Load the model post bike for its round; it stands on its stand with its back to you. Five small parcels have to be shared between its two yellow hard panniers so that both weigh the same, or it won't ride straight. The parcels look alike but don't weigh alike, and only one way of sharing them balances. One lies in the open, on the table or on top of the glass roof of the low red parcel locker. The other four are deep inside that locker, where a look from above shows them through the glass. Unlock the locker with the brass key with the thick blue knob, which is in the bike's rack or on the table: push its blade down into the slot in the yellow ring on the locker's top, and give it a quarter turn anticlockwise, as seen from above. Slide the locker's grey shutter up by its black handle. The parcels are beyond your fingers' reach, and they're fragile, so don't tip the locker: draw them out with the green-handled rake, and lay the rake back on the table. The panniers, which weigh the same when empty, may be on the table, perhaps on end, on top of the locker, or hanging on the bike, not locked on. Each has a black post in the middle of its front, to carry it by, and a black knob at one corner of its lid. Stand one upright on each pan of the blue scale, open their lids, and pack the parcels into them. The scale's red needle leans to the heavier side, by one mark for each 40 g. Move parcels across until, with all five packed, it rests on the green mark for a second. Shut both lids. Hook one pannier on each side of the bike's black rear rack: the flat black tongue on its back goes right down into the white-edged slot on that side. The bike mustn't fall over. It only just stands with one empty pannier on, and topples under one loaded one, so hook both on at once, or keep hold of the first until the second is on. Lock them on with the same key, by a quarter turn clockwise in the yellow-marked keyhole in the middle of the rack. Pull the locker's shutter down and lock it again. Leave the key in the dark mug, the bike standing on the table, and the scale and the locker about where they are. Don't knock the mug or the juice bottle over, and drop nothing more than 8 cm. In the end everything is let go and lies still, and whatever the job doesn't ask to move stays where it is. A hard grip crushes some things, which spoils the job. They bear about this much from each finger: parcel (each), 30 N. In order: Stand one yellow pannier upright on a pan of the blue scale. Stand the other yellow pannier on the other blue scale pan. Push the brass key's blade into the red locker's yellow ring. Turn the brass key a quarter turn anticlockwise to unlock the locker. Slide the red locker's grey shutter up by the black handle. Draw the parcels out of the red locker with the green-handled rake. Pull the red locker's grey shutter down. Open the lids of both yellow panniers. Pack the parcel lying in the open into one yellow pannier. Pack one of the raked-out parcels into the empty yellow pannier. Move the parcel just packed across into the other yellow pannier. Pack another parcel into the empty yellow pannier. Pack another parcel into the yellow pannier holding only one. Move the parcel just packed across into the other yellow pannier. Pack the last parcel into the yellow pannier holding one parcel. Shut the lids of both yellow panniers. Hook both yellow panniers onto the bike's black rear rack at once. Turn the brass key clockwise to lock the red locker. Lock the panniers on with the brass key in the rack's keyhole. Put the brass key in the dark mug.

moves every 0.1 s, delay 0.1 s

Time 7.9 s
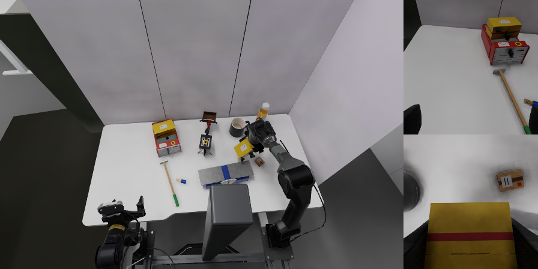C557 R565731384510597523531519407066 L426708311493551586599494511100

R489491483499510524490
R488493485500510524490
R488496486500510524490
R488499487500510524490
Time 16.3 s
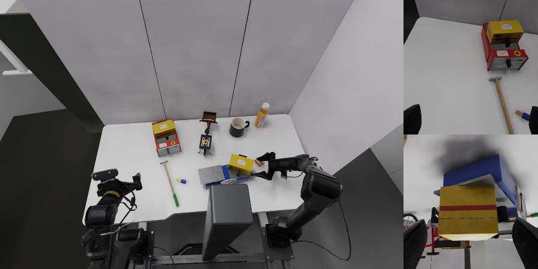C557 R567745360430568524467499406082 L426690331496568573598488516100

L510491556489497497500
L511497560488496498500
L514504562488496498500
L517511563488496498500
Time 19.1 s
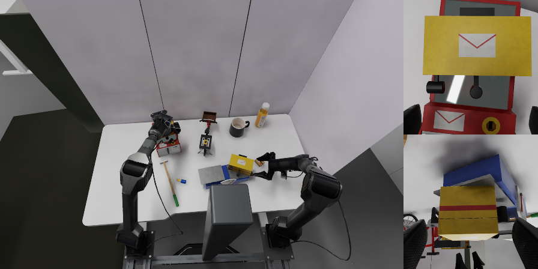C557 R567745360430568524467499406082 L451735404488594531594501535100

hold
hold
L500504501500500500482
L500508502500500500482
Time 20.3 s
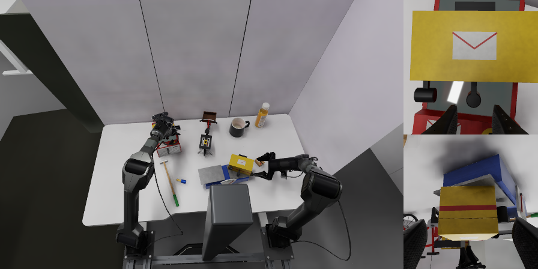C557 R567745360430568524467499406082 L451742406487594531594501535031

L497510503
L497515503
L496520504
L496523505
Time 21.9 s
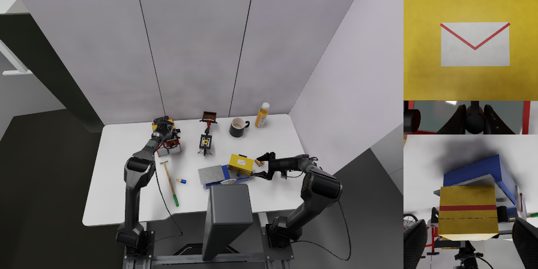C557 R567745360430568524467499406082 L451752408488594531594501535016

L499500500500500500486
L499500500500500500486
R502499498503496496500 L500488500
R503498496505492493500 L500476499
R505497494507489490500 L508471489500502500490
R505496494508486488500 L518466481501505500490
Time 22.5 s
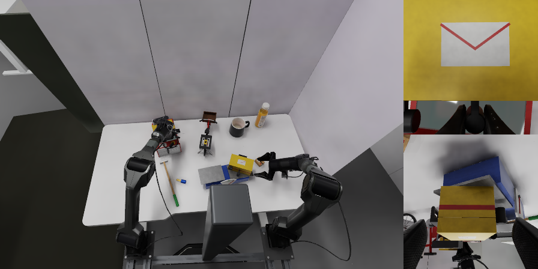C557 R568744359432570523471503404082 L450750407487595528593503536016

R504497495507488489500 L521467480503506499490
R504497495507488490500 L529471474503508499490
R504498495507488490500 L531476470502508499490
R505498495508487490500 L532478470503508499490
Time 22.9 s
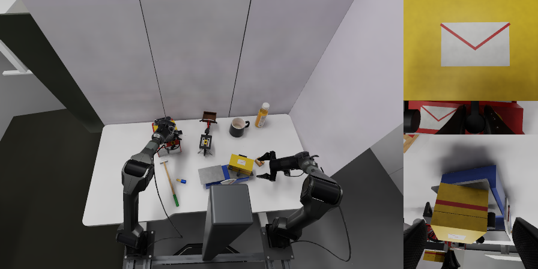C557 R569742357437575519485513402082 L456744398488595528595503530016

R505497495508487489500 L533477470504508499490
R505497495508487489500 L533476471504509498490
R505497496508488489500 L532477471504509498490
R506497496508487489500 L533478471504509498490
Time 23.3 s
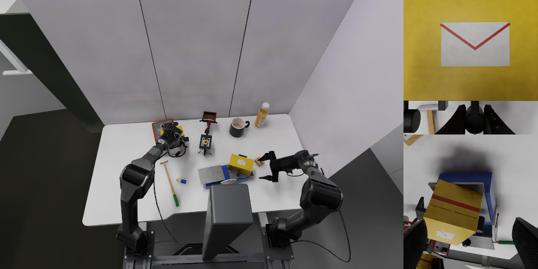C557 R570741354442580517500521402082 L465740388491595529598503521016

R506497497508487488500 L533478469504508498490
R506498497508487489500 L533479470504508498490
R506497497508488489500 L532479469503508498490
R507497497509487489500 L532480468503508498490
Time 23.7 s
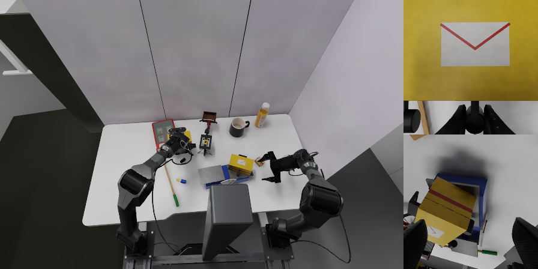C557 R572740353448584516516527405082 L475737378494595530599502513016

R506497497509488489500 L531481468503508499490
R506498497509487488500 L530487467503508499490
R506498496508487488500 L530493466502508499490
R506499495507487489500 L528496467502508499490
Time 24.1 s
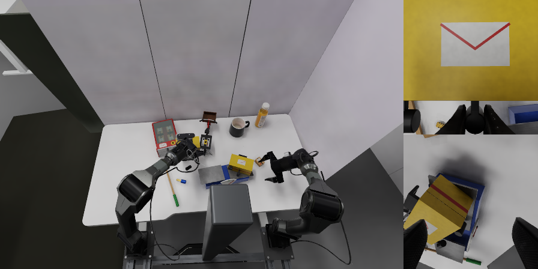C557 R573738352455588517531534411082 L484735367496595531600502504016

R506499494507487489500 L529501468502508498490
R505500494507487489500 L530504469503508498490
R505500495508488489500 L530506471503507497490
R505499495508487489500 L531506471503507497490
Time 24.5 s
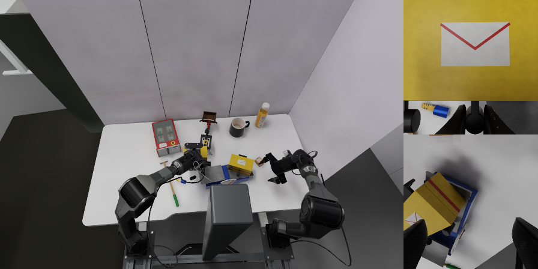C557 R574737350462591518546536419082 L492740357498595531600503496016

R506499495508487489500 L531508470503508497490
R506499495508487489500 L530508471502508498490
R507498495509486488500 L528509474502507498490
R507497495510484486500 L525510476502506499490
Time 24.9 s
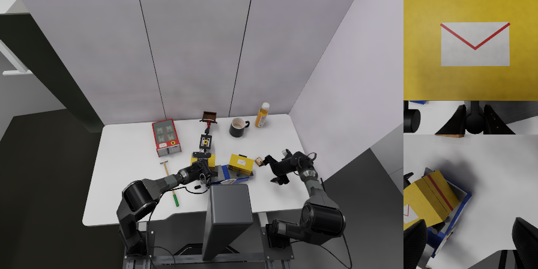C557 R576735348469592521560537429082 L501743348502595532599502488016

R507496494510482485500 L518506484501504499490
R508496494511481484500 L511501492501503499490
R508496494511481484500 L506497497
R508496494511481484500 L505496499
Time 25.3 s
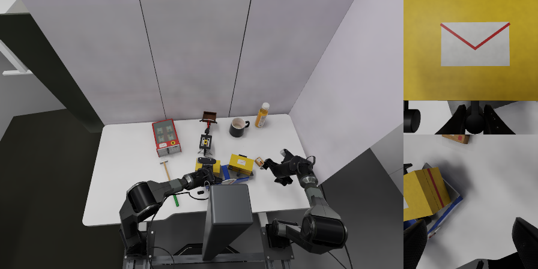C557 R578733345478594527577534446082 L504746345503595532599502486016

R508496495511481484500 L505496499
R508496495511481484500 L505496499
R508495495512481484500 L505496499
R508495495512481484500 L504497499
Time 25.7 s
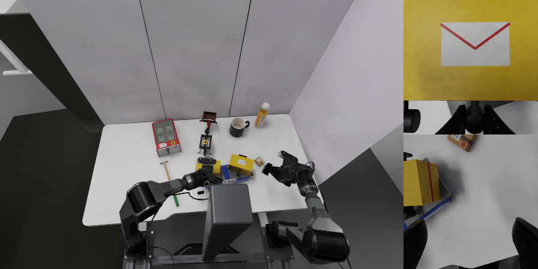C557 R580731343486593534591526467082 L505746344503595532599502485016

R507495496511481484500 L503497500
R507495497510482485500 L502497501
R505496498508486489500 L501498501
R505497499508487489500 L501498501
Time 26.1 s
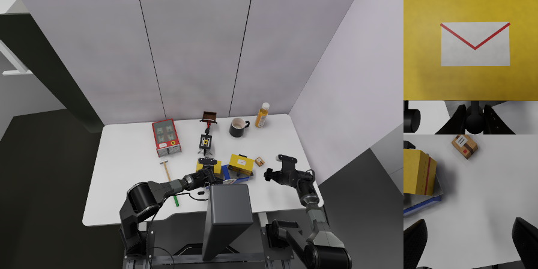C557 R582730340492590542598515486082 L505745344503594533599502484016

R505496498509487489500 L501498501
R505497499508488490500 L501498501
R504497500507489491500 L501498501
R504497500506490492500
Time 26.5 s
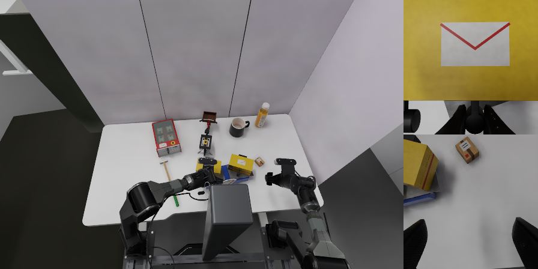C557 R583729339494588548600507500082 L505745344504594533599502484016

R504498501505494494500
R503499502503496496500
R502500503502499498500
R502500503
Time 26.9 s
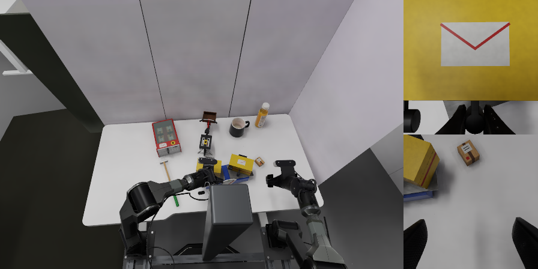C557 R583728339495587550600503505082 L505745344504594533599501484016

R502500503
R502500503
R502500502
hold
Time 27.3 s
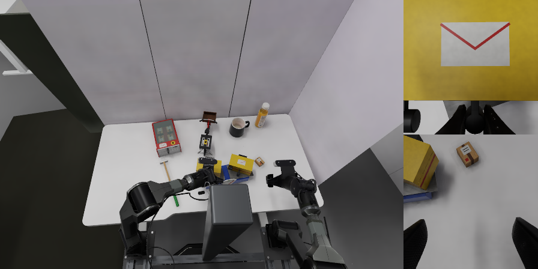C557 R583728339495586551600502505082 L505745344504594533599501484016

hold
hold
hold
L501506499
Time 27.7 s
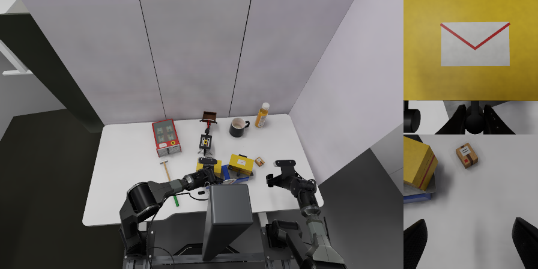C557 R584728339496586551600502506082 L505745344504594533599501484016

L501512498499501500490
L501517498
L500521498
L497525498
L496526498499501503490
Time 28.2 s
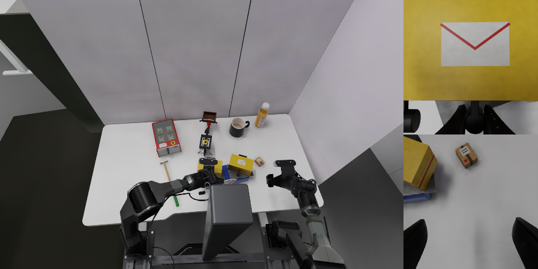C557 R584728339496586551600502506082 L507748344506594534599499484016

L496521498499500503490
L496515498
L496511497499500502516
L496510497499501502516
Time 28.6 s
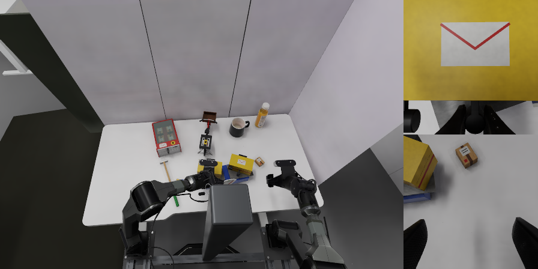C557 R584728339496586551600502506082 L507750345506594534599500484017

L496510497498501502512
L495511496498500503500
L494510496498500503500
L495509496498500503500
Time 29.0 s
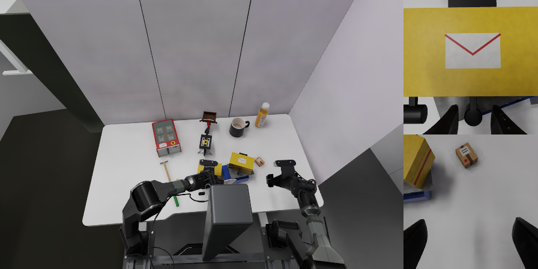C557 R584728339496586551600502506082 L507751345506594534599500483030

L496496495
L497482493
L497473492
L499466492
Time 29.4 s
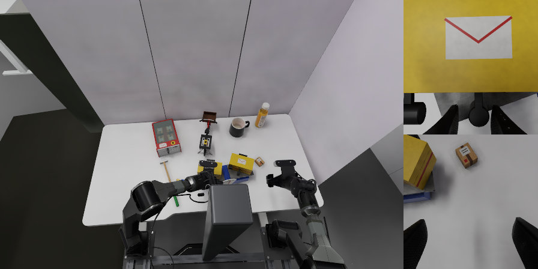C557 R584728339496586551600502506082 L505750343504595533599502483030

L501472496
L502482498
L502489500
L502491500
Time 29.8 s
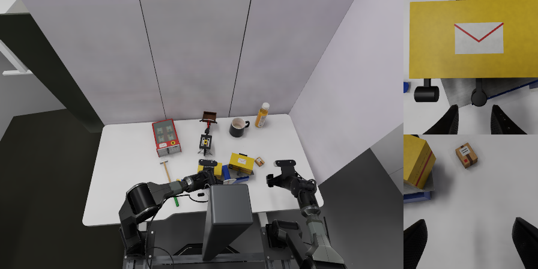C557 R584728339496586551600502506082 L505745342504595532599502483030

L503491500
L503491500
L502492500
L501494500
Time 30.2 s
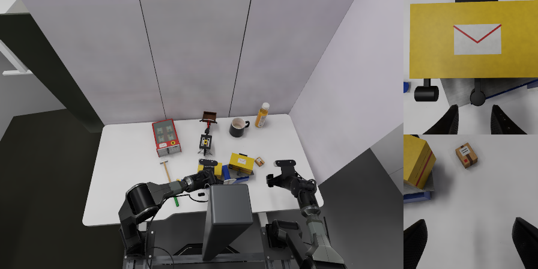C557 R584728339496586551600502506082 L506744342504594533599501483030

L500497500
hold
hold
hold
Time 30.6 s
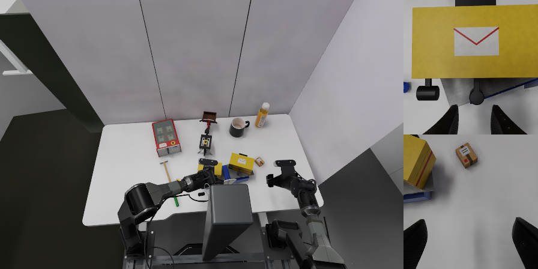C557 R584728339496586551600502506082 L506743342505594533599501483030

hold
L497490501500506500500
L493479502500511500500
L488478505500518500500
L484482507500521500500
L481491507500523501500
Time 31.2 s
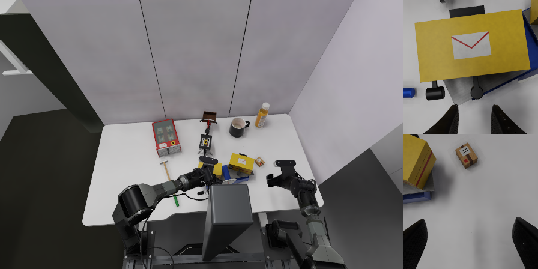C557 R584728339496586551600502506082 L504735342511594532594501467030

L481498506500524502500
L483502506501525501500
L484502507501525500500
L484503507501525500500
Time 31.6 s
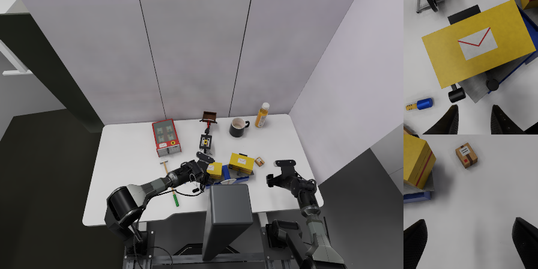C557 R584728339496586551600502506082 L498734344517595527582502442030

L484504507501525500500
L484506506501525500500
L484508507501525499500
L484509507500525499500
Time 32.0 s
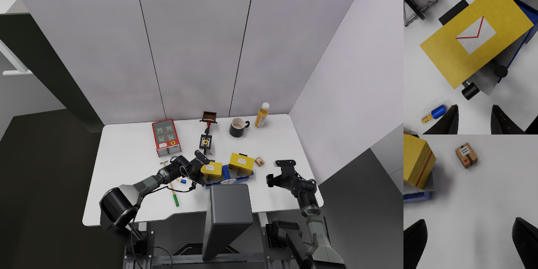C557 R584728339496586551600502506082 L493735345524595520562501421030

L483509507501525500500
L483512506501524500500
L482516505500524500500
L482523505500524501500
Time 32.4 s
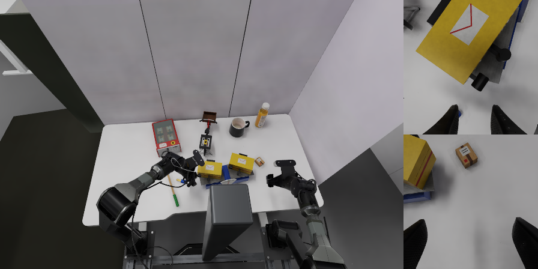C557 R584728339496586551600502506082 L488737347530594514537501407030

L482530504499524501500
L481536503498524502500
L481538503498524502500
L481536504499524501500
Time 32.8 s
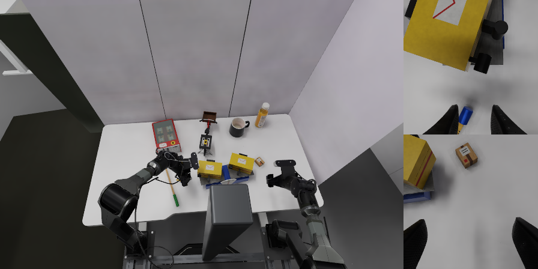C557 R584728339496586551600502506082 L483744348532594504510501400030

L482534504499522501500
L486528502499516501500
L488525501498513501500
L489522500498510501500
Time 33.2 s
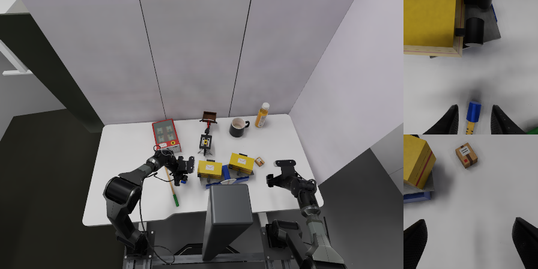C557 R584728339496586551600502506082 L479751350533594498487502401030

L489521500498510501500
L490518501498508501500
L491516501498506501500
L492515501498505501500
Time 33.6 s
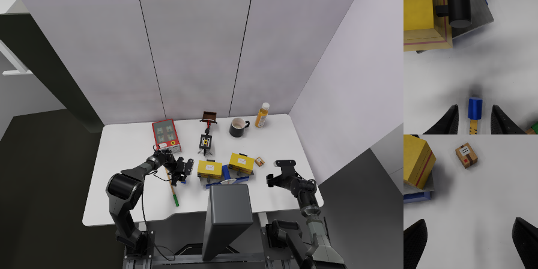C557 R584728339496586551600502506082 L476755350532595494476502403030

L493514501498505501500
L493514502498505501500
L494512501498504501500
L495510500
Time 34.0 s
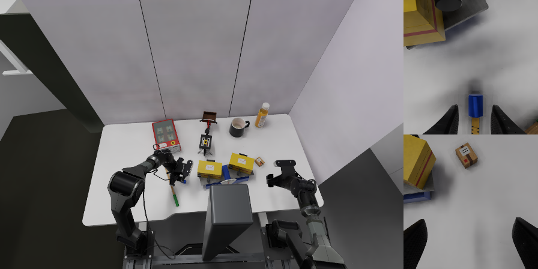C557 R584728339496586551600502506082 L475758351531595492470502405030

L496508499
L496507499
L497506499
L497506499
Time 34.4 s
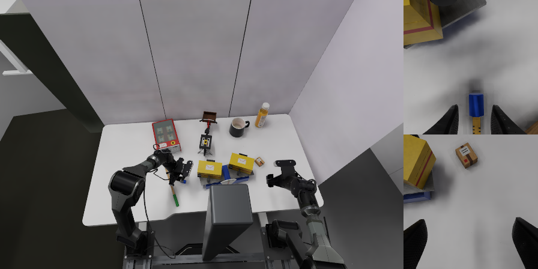C557 R584728339496586551600502506082 L475758351531595492468502405030

L497505499
L498503499
L499502499
hold
